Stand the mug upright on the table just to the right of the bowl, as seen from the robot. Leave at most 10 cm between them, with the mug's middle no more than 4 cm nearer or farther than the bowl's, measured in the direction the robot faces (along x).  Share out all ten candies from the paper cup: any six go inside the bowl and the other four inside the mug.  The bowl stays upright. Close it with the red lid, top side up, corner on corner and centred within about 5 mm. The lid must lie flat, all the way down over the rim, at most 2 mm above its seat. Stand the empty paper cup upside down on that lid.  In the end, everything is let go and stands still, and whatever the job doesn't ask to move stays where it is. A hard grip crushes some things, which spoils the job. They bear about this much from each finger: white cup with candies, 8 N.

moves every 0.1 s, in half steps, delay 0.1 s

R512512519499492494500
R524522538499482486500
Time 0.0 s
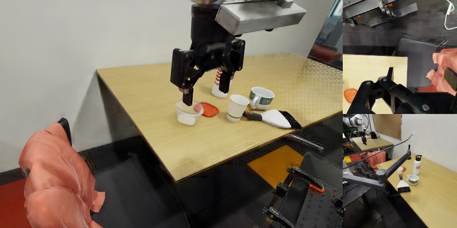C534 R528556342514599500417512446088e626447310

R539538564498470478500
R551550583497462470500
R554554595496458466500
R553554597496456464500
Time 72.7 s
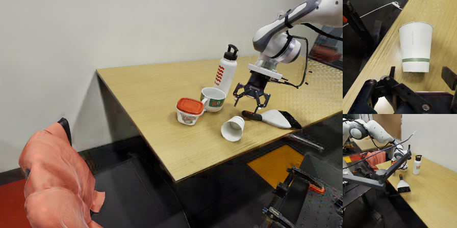C534 R598620441469581451414498551082e638491381

R499514524500506496500
R500506522499504494500
R500506520499504494500
R502508516497504494500
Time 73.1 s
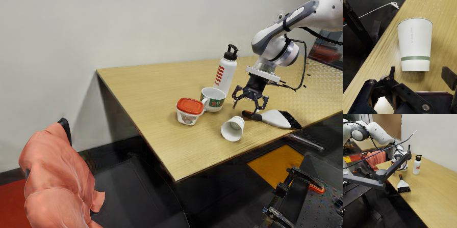C534 R598621442468581451415497552082e638493383

R501510512497504494500
R501512506
R500510500
R502504498
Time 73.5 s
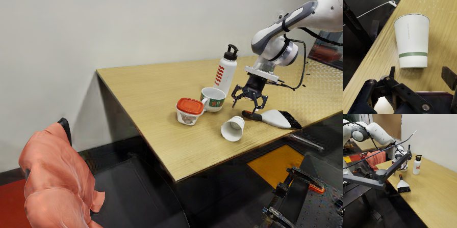C534 R598623444468581452416499554082e638494383

hold
R504496498
R504494498
R504496498
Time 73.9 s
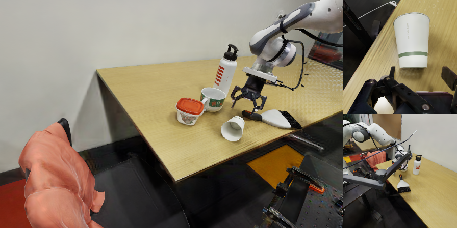C534 R597623444468581451416500554082e637495384

R504498498
R504498498
R504498498
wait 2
R492512485500498500500
R483526474500496500500
R474542463
R467554455502494502500
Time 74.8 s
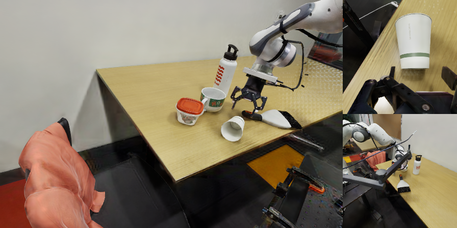C534 R597624441470580449415501553082e636496384

R468562459
R470564463
R475560469506498503500
R477554474506500503500
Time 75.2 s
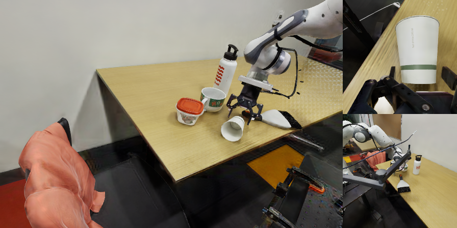C534 R593632435471580448414503551082e634497384

R482538484506500503500
R485522494505500506500
R488512499505500506494
R488508503507500505494
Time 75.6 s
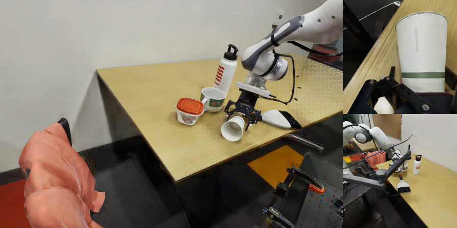C534 R592636433472580448414503551081e634498385

R488508503507500505495
R488508503507500505500
R490506499505500506500
R492504499
